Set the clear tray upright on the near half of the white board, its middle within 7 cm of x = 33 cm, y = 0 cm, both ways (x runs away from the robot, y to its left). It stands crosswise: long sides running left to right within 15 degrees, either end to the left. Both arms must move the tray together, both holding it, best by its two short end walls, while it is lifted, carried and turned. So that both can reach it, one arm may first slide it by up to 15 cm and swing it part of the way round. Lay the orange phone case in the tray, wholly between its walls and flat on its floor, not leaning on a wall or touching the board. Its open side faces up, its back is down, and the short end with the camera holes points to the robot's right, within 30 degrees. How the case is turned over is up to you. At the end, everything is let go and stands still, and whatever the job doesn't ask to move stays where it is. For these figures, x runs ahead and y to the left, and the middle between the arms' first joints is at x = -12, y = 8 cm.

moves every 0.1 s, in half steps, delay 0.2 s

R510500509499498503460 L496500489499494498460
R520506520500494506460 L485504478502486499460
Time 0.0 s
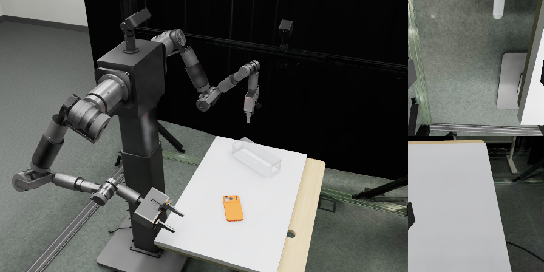C535 R474806532587537467463502407080e331783576 L562806727500600501468501405080e510783750

R542500540502488510480 L475504456501474496481
R558498553500484513495 L467502438499466492500
R576490564501482515500 L458502420501460491500
R587492575500478517500e624562508 L454502408501452491500
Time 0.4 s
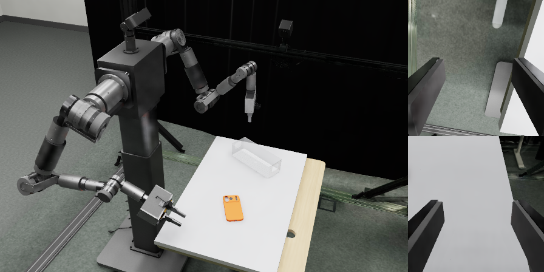C535 R481807540586544473471498404041e340788576 L560805719506600502489503401041e507784743

R592484577499478515500e638556510 L450502403500452489500e454508425
R591486580500478517500 L450502403500454489500e456504433
R593482581499476515500 L451502407502454489500
R595482580499476515500 L451502407502452489500
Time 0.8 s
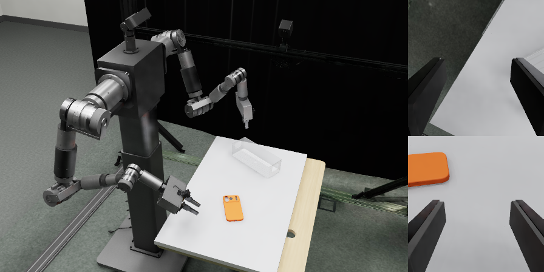C535 R498806556581557486488493401040e364798576 L552803701516599507529502404041e498786727

R585484571501480515500 L454502415501458491500
R575484564500482513500 L458502426500464494500e480486456
R554488549501486508500 L468502448501476497500e501490480
R538492533502492506500 L481504471504488499500
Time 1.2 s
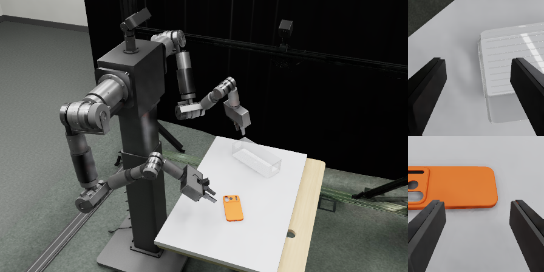C535 R514805570575567497504492400040e390802576 L544803683521597513562497421041e490784714

R518498519 L488504485502494499500
R508498510 L492504496e503500501
R501504504 L494506500e506500504
R499504504 L497506503
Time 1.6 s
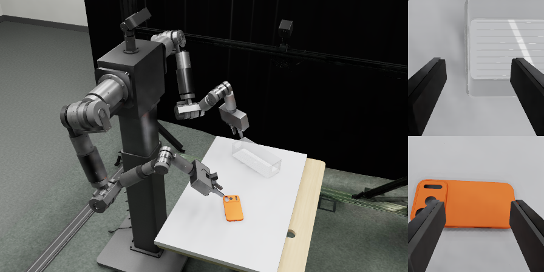C535 R518804574573568500507492401040e400801577 L542802679522596516566497425041e490783712

R499504504 L494506502
R500504506 L494504502
R501502504 L496504499
hold
hold
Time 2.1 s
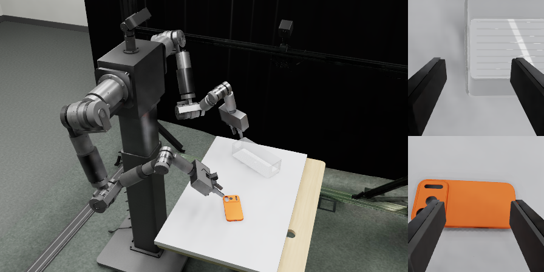C535 R518804574573568500507493401040e401801577 L542803679522596516566497425041e490783712

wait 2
R510500509499496503500 L499510504500500500495
R518500521499494504500 L496522508500500500495
R540496539499488509500 L497542514501498502488
R554494555498484513500 L498556518501498502489e512524555
R572488570498480513500 L502556516500500500488e521522563
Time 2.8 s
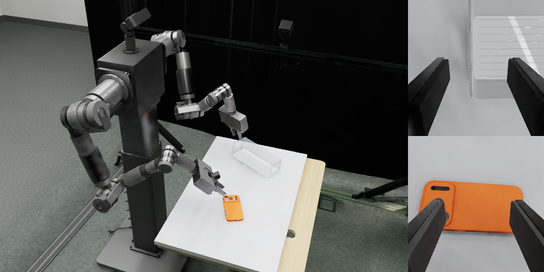C535 R522805579569572504513493401040e409799577 L541807680522596516566498425029e490785716

R583488581498476518500 L512552521504502499490
R585486582498478518500 L507542514503500501487
R585482582499478515500 L505530509500500500489
R583486583498476518500e615426501 L504516505500500500493e524500530
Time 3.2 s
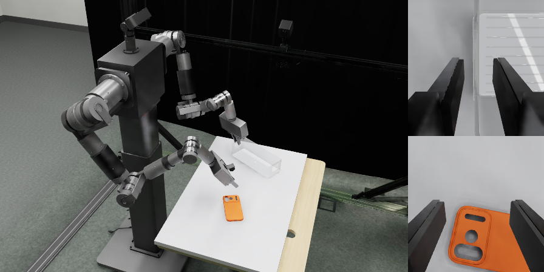C535 R538805595557581513529494405040e431790579 L542818682521596516566498425009e492789724

R583486583499476520500e616412496 L499508504502500499495e534496528
R574484569497480516500 L506502506
R565484561497482514500 L503500503
R547490547499486509500
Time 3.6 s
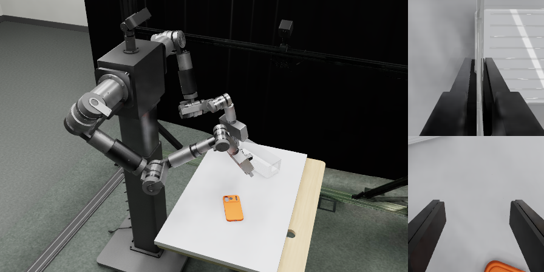C535 R554804611542588520545499411040e452776581 L542820682522596516565498424002e495789728

R531488531499492504500 Le523494515
R514494514e521474494 Le523494515
R504496505e509490488 L506500506
R502500495
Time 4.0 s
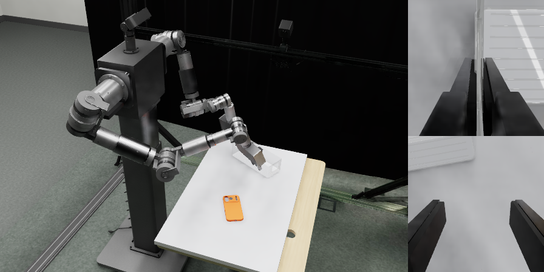C535 R560803619536591523552501415040e462765584 L543820682521596516566498425002e497788730

hold
hold
hold
L495500498501502502498
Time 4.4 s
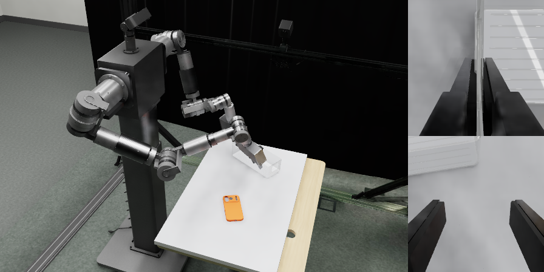C535 R561802619536590523552501415040e462764583 L542820682522596516565498424002e497788730

L489500493501504502498
L479500484500510500498
L473502478500514500498e506500506
L470502477500516500498e509498507
L500500500500500500498
L500500500500500500498
L497502499
